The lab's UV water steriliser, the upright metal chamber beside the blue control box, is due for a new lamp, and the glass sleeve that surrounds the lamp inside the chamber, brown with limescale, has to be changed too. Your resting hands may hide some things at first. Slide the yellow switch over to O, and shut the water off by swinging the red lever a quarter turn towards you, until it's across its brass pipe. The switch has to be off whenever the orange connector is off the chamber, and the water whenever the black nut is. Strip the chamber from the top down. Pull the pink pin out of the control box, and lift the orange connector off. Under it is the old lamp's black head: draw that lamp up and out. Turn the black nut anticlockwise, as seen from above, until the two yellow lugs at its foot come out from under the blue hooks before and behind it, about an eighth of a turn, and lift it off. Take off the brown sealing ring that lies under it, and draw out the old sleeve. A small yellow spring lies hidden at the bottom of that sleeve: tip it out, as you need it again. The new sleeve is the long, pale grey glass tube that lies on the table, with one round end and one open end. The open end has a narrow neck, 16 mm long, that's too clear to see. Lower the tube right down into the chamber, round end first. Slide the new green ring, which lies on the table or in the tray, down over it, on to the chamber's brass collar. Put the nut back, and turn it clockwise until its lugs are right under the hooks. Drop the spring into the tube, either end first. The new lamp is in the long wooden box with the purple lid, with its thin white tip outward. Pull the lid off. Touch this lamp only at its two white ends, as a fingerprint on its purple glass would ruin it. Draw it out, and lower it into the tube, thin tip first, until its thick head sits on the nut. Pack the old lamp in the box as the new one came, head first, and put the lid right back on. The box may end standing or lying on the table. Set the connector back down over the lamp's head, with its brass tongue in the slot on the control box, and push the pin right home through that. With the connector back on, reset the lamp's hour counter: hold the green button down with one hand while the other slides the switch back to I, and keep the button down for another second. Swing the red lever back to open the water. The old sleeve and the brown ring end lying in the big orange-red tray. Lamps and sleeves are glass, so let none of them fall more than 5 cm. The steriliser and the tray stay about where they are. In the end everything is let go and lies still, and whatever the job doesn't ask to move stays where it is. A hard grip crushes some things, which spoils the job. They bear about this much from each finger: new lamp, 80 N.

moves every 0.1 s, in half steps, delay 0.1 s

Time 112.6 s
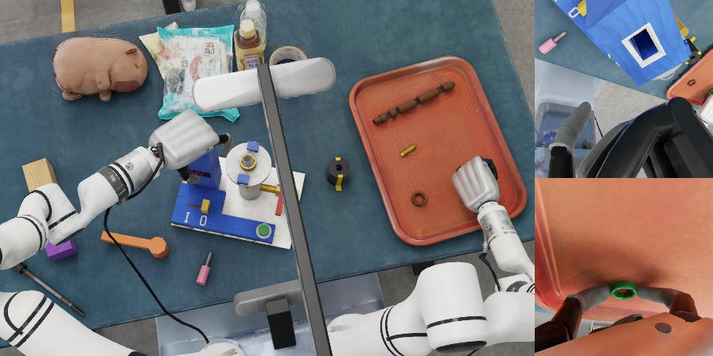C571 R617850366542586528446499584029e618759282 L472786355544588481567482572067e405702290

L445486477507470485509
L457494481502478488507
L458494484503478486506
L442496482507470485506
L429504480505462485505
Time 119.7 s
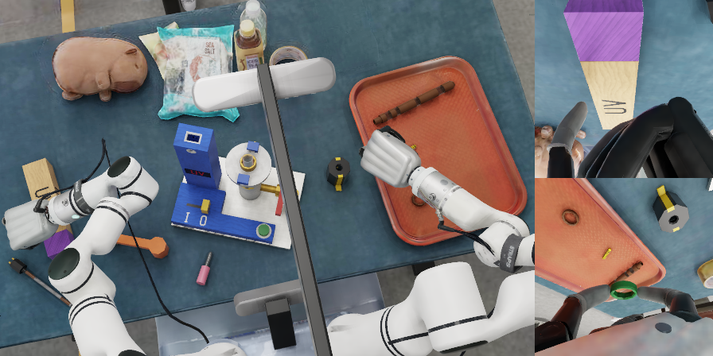C571 R557809369518587545408498539029e624729294 L381833343482586548406500465075e423765299

R453472503502488502490
R444468503502486500490
R430460502500482502490
R452470505500488500490
R451474502502488500490
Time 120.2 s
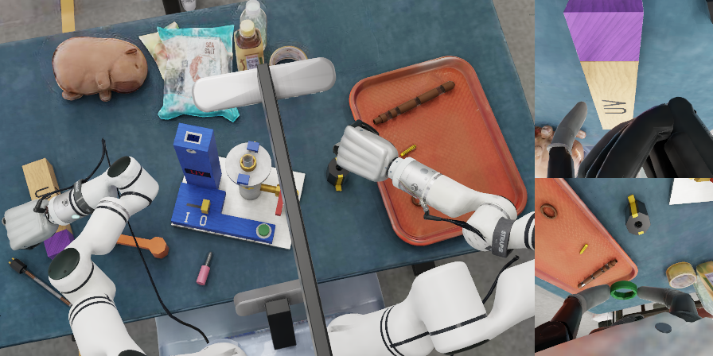C571 R544801369511587547404497528029e622725301 L381833343482586548406500465075e423765299

R441474499500486500490
R427466500502482502490
R447476500500488502490
R447480498500488500490
R436480495500486500490
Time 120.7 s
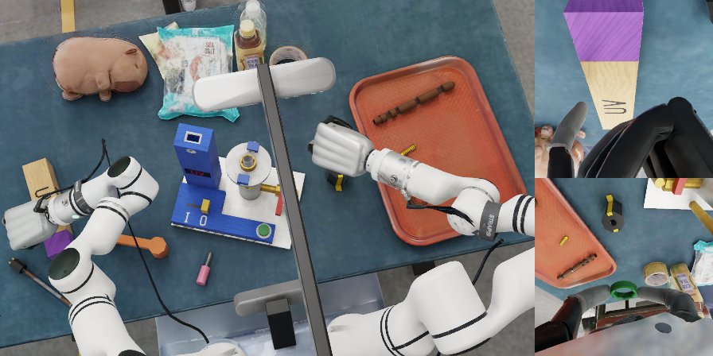C571 R531796369507587549401499516029e619724307 L381833343482586548406500465075e423765299

R422474493500484502490
R444484493499490504490
R446488493500490502490
R436490491500488500490
R424484491500486500490
